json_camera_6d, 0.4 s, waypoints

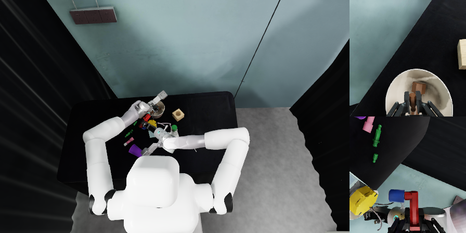R -178 34 1187, -63 -39 67, -59 -32 -74, 15. L -128 -75 1417, 24 -14 96, 65 75 -5, 14. Camera 1296, 1 -49 -87
{"right": {"position": [-0.178, 0.034, 1.187], "rotation": [-0.501, 0.865, 0.027, -0.593, -0.321, -0.738], "gripper": 0.015}, "left": {"position": [-0.128, -0.075, 1.417], "rotation": [0.717, -0.640, -0.277, 0.654, 0.755, -0.053], "gripper": 0.014}}

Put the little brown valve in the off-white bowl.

{"right": {"position": [-0.178, 0.035, 1.187], "rotation": [-0.501, 0.865, 0.027, -0.592, -0.320, -0.740], "gripper": 0.000}, "left": {"position": [-0.130, -0.061, 1.440], "rotation": [0.723, -0.637, -0.268, 0.650, 0.758, -0.049], "gripper": 0.000}}
